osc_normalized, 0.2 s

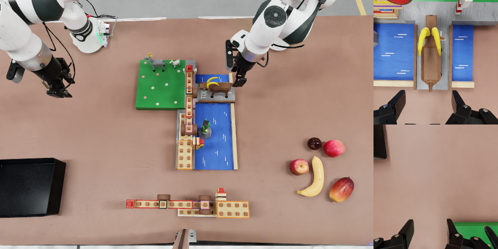R 461 -404 332, 0 0 -100, -100 2 0, 53. L 333 233 176, 0 -15 -99, -100 1 0, 72. Camera 855 34 1047, -33 -1 -94, 0 100 -2

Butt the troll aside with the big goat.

[0.000, 0.000, 0.000, 0.000, 0.000, 0.000, -0.18, -0.001, -0.013, -0.041, -0.021, 0.004, 0.000, -0.60]
